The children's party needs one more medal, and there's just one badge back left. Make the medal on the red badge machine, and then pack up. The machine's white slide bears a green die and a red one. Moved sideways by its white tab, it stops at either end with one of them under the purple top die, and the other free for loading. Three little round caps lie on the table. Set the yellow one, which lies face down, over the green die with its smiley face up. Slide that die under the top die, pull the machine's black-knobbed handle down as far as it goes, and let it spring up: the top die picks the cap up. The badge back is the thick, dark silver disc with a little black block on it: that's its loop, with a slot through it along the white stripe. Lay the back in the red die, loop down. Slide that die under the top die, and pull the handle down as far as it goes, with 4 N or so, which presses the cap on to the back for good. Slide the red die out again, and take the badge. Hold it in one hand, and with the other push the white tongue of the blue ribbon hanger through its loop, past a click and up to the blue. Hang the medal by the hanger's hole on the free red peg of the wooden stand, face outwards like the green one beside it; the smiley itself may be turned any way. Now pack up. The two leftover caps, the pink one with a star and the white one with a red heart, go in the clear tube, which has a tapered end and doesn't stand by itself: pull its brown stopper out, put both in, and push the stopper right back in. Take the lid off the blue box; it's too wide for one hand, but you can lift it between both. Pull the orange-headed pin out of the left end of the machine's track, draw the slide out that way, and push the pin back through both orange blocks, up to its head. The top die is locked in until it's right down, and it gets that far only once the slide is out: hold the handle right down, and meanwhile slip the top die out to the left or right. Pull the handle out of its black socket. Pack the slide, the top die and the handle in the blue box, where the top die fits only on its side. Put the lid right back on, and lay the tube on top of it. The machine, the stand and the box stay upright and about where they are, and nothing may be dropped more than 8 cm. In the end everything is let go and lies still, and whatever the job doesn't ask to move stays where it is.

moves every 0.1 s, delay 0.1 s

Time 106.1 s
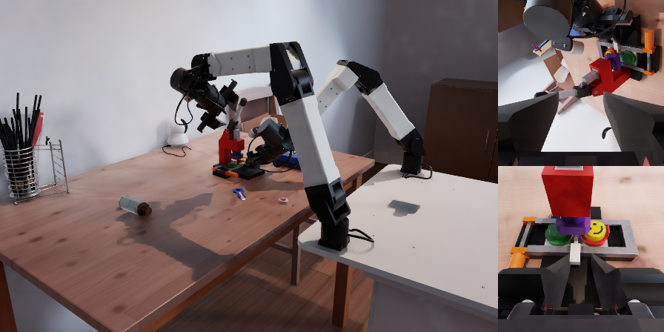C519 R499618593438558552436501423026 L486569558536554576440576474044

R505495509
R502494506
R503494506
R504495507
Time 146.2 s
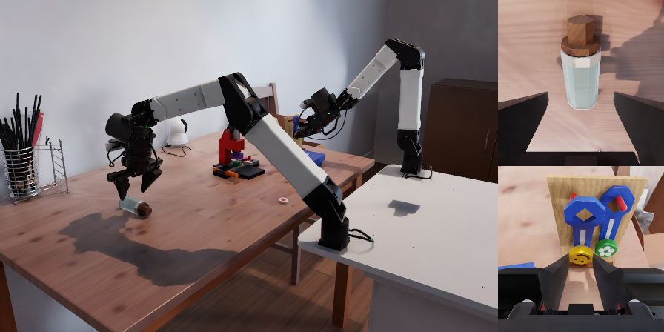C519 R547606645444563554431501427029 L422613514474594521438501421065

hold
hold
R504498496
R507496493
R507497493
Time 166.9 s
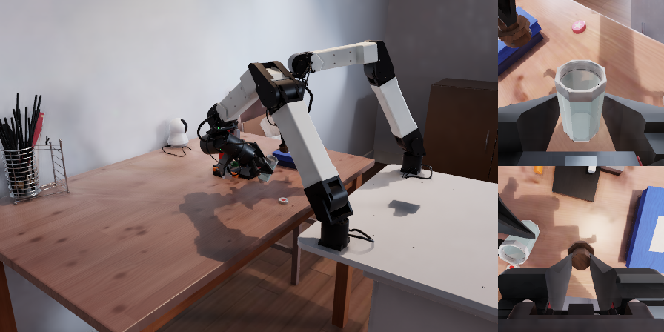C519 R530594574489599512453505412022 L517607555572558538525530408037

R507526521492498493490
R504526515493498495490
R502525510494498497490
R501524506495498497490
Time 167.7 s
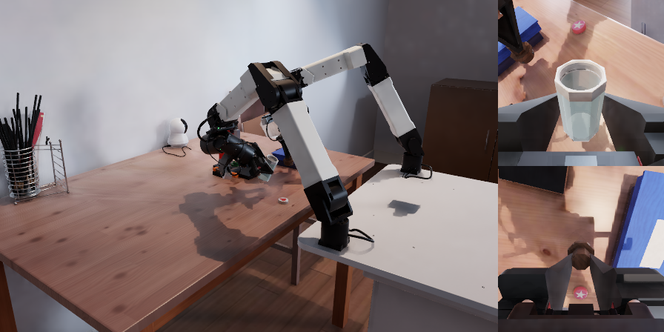C519 R534609586500600502453502411022 L517607555572558538525530408037

R499512497
R500511497
R499511497
R499511497
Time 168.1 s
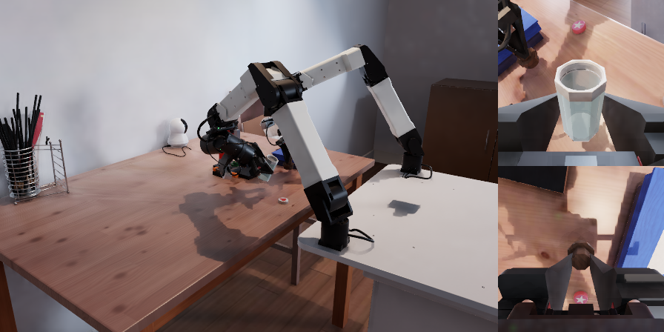C519 R534612586500600502454501411022 L517607555572558538525530408037

R500509497
R500506497
R500504497
R500503498
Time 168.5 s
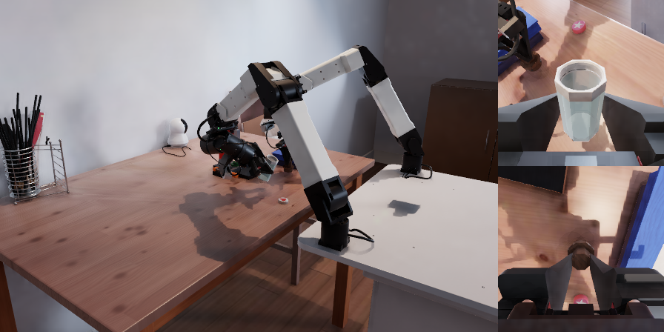C519 R534614586500600502454501411022 L517607555572558538525530408037

R500503497
R500503497
R500502497
hold
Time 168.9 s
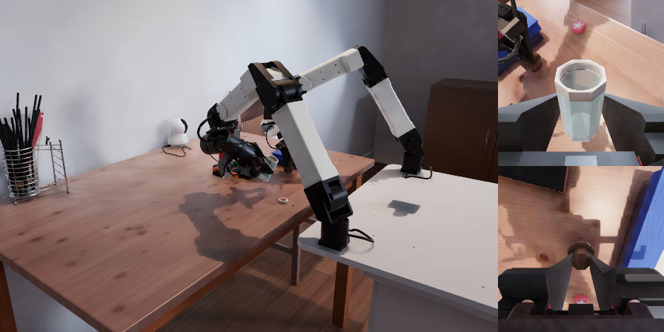C519 R534614585500600500454500411022 L517607555572558538525530408037

hold
hold
R500503500
R500506500
R500507500
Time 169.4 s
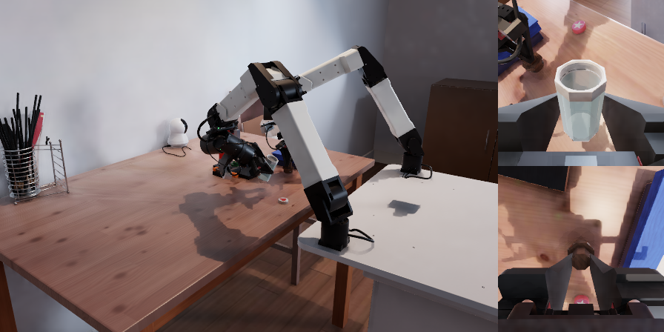C519 R534615585500600500454500411022 L517607555572558538525530408037

R499507500
R499506500
R500507500
R500507500
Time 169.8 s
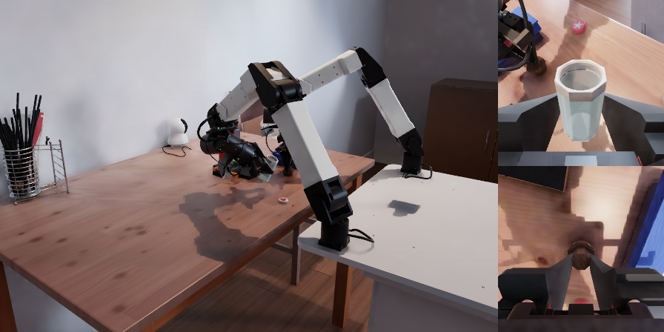C519 R534617585500600500454500411022 L517607555572558538525530408037

R500500500
hold
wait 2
R501500500500500500521
R501500500500500500521
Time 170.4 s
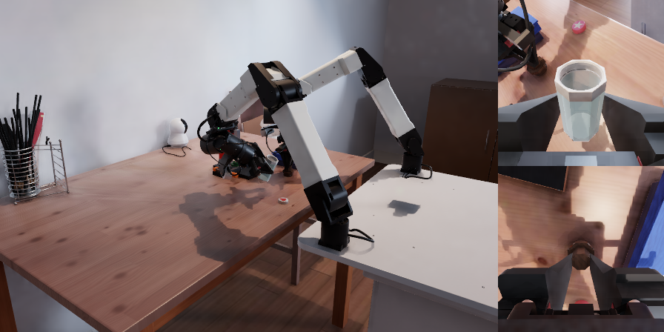C519 R534618585500600500454500411023 L517607555572558538525530408037

R500500500500500500517
hold
hold
hold
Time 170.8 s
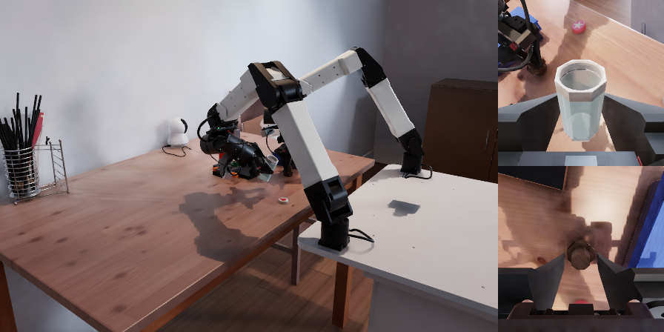C519 R534618585500600500454500411041 L517607555572558538525530408037

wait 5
R501492500
R501485500
R506476498503500501500
R510469496506500504500
R516471493511500508520
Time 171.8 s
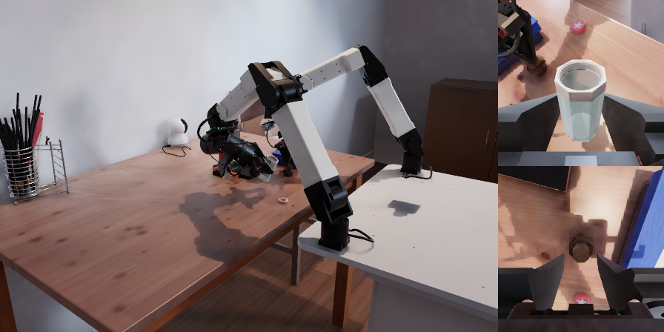C519 R534612585498600501455500411041 L517607555572558538525530408037

R521478491515500511520
R520484491516501515511
R517486492515502518500
R516491493514503519500
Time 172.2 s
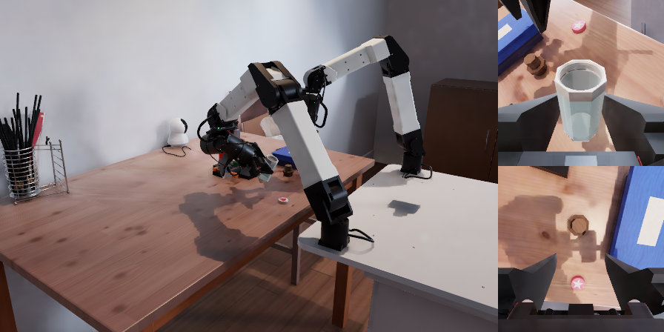C519 R544604580482596520456510411061 L517607555572558538525530408037

R515494492513504520500
R515498491510504522500
R515500492509504523500
R514504491507504524500
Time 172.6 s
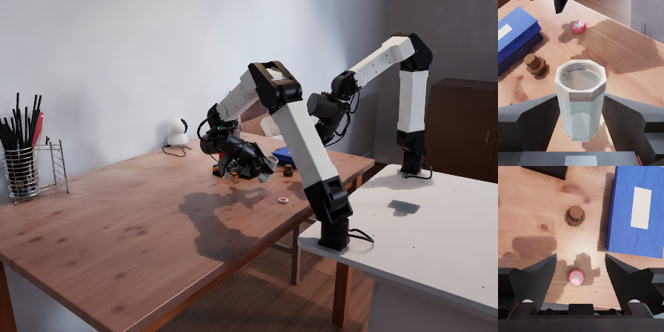C519 R552604577464588532453513413061 L517607555572558538525530408037

R514507491505505525500
R511511492503505523500
R508511494501504520500
R504507496500504516500
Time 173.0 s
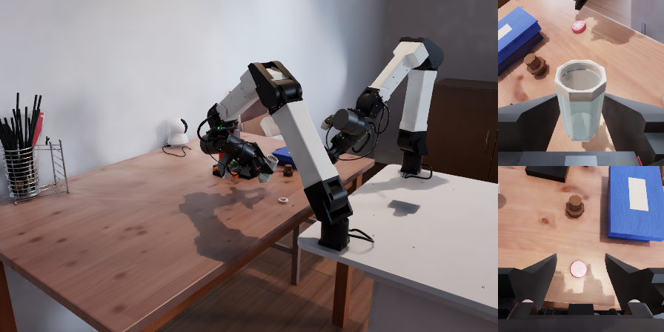C519 R559611573443572539449506414061 L517607555572558538525530408037

R500506498500503510500
R497507500500502506500
R498508501500502504500
R498505501500501503500
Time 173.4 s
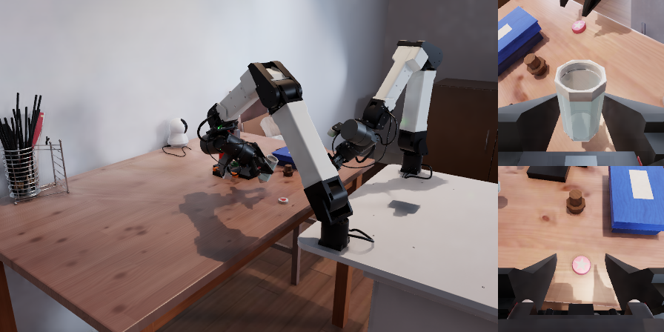C519 R560614572439568540447502415061 L517607555572558538525530408037

R499504501500501503500
R499505501
R499505501
R499505501
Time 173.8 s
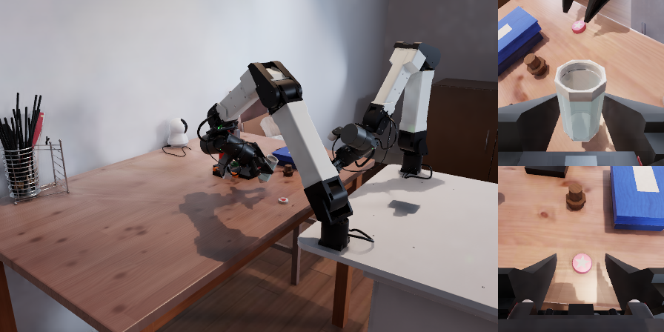C519 R559617572438568539447501415061 L517607555572558538525530408037

R500502501
hold
R499497501
R499497501
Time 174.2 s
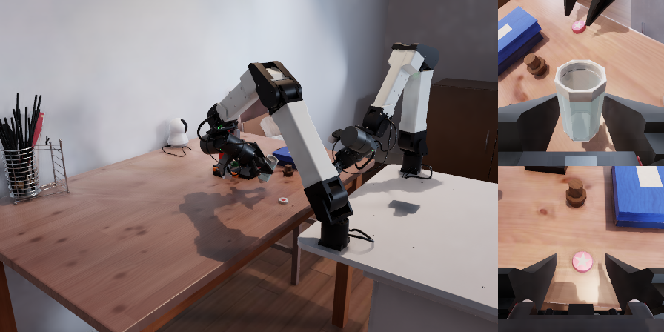C519 R559618572438568539447501415061 L517607555572558538525530408037

R500497501
R500498501
hold
hold
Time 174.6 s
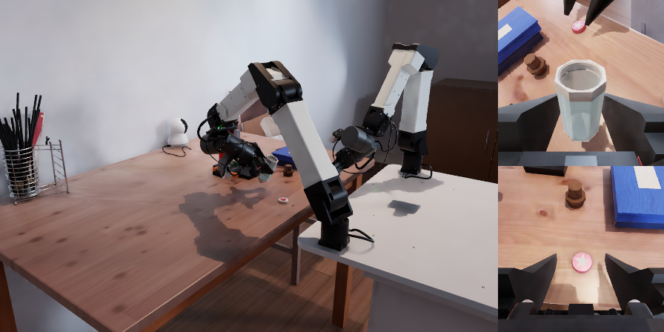C519 R559618572437567540447501415061 L517607555572558538525530408037

hold
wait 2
R500503500
R500506500
R499508500
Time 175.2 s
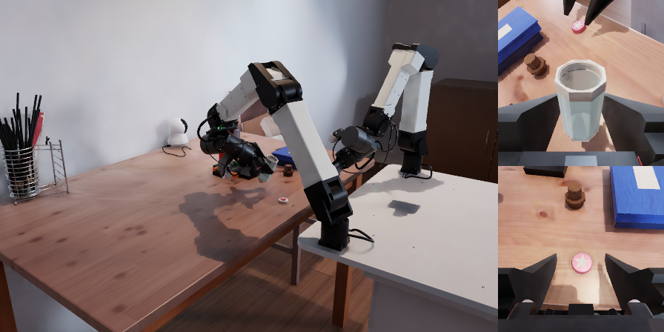C519 R559618572437566540447500415061 L517607555572558538525530408037

R499507500
R499507500
R500508500
R500507500
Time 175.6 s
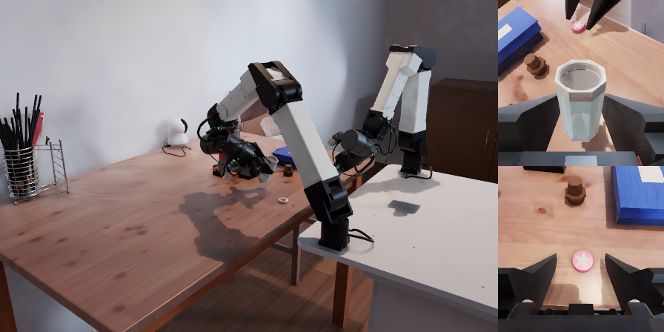C519 R559621572437566540447500415061 L517607555572558538525530408037

R500507500
R500508500
R500507501
R500505500
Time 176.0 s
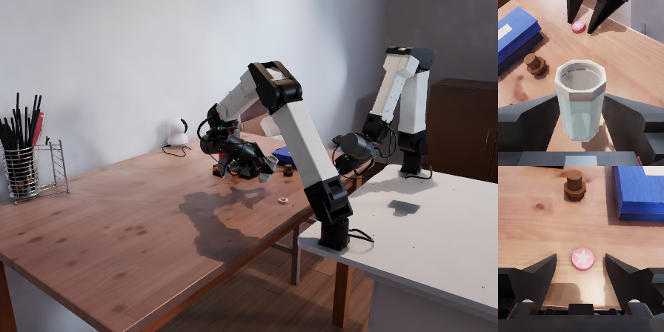C519 R559623572436566541446500416061 L517607555572558538525530408037

R500500500500500500500
R500500500
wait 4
R500500500500499498500
R500500500500499498460
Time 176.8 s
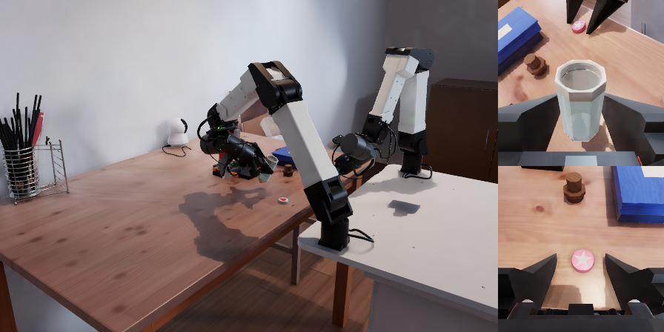C519 R559623572436565541446500416061 L517607555572558538525530408037

R500500499500499498460
R501500499500499499460
R500500500500500499471
R500500500500500499472
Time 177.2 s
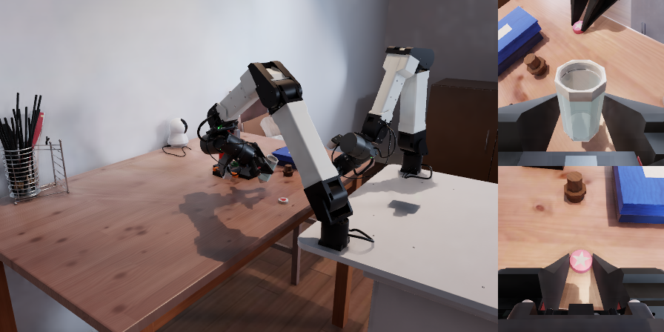C519 R559623572437566541446501416029 L517607555572558538525530408037

R500500500500500500472
hold
hold
hold
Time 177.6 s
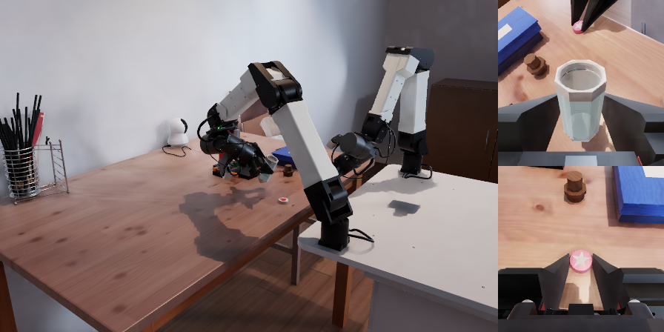C519 R559623572437566541446501416029 L517607555572558538525530408037

hold
R500490500
R500481500
R498465498500500498490
R497456497500499496490
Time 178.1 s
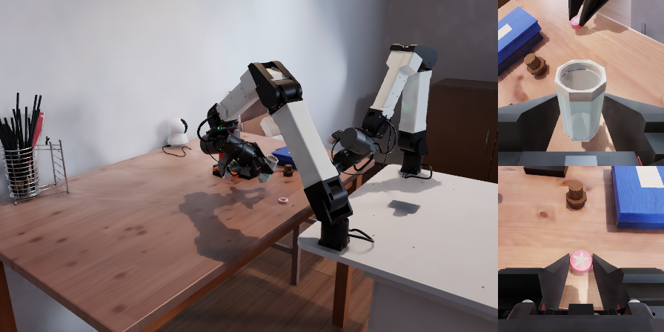C519 R558615572437566540447500415029 L517607555572558538525530408037

R490451491498498492490
R485452486497497488490
R481454481496497486490
R481457478495497484490
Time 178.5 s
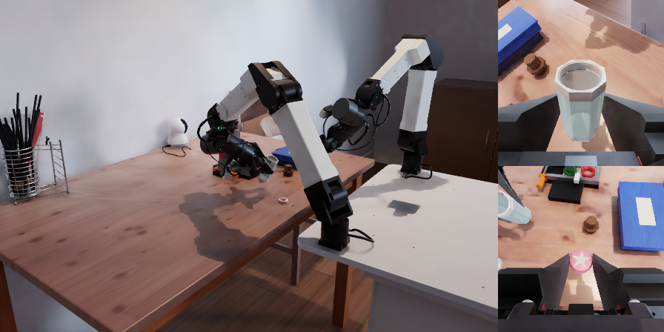C519 R551597566440572535448499414029 L517607555572558538525530408037

R477465475494496481490
R473470472492496480490
R473486476493497481490
R475498481493497483490
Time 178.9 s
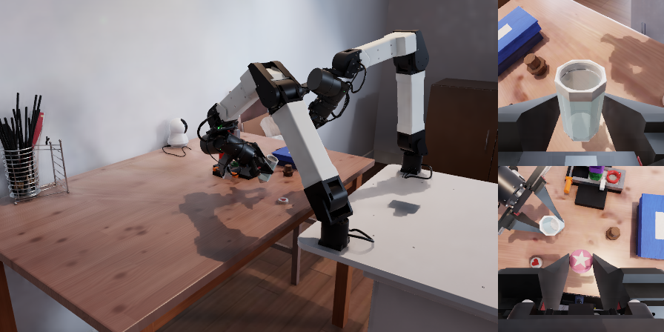C519 R538582556455585525452500412029 L517607555572558538525530408037

R475503484494497485490
R486503490496498490490
R488509495497499492490
R485513496497499493490
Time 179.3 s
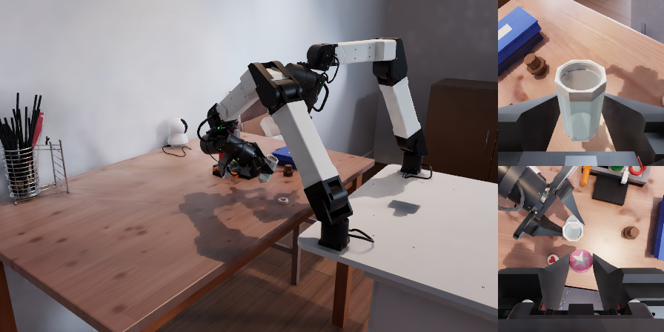C519 R529582550467593518454500411029 L517607555572558538525530408037

R482515497497500494490
R488512497498499495490
R494511499
R496512501
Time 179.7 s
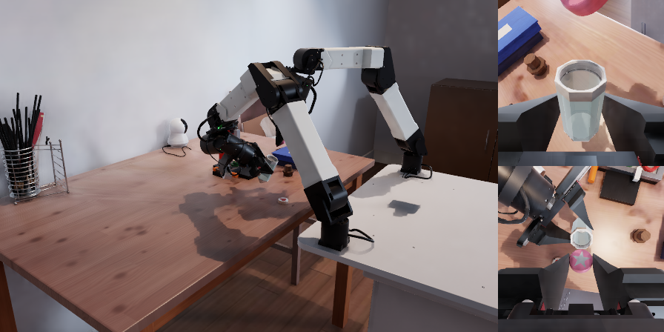C519 R523586549472595514454500411029 L517607555572558538525530408037

R496512502
R495511502
R495510501
R495510501
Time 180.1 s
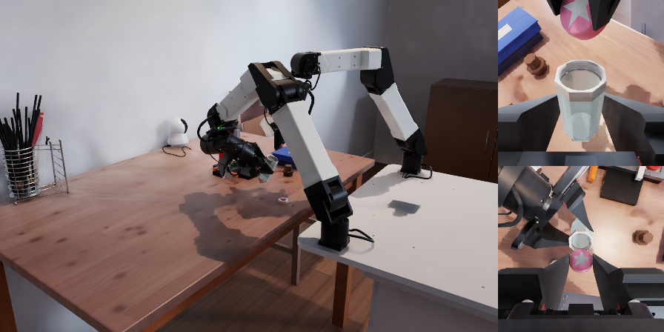C519 R522589550473595514455501411029 L517607555572558538525530408037

R496511501
R497509500
R498506500
R499504499
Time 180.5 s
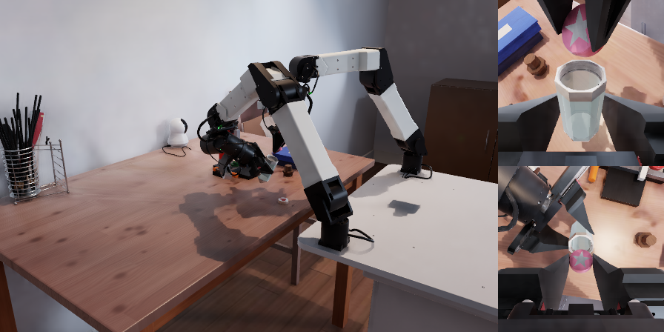C519 R521591550473595514455500411029 L517607555572558538525530408037

R499504500
R499503500
R499503499
R499502500
hold
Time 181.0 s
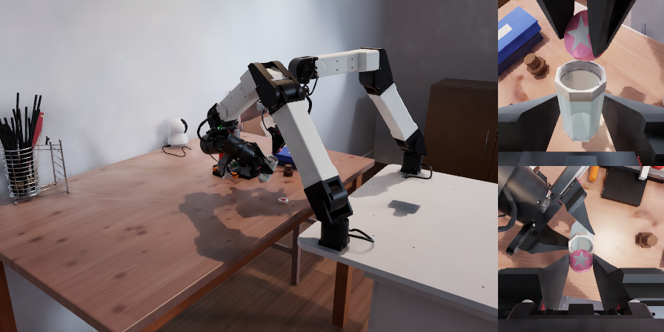C519 R521592550474595514455501411029 L517607555572558538525530408037

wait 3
R499503500
R498505501
R496507501
R496508501
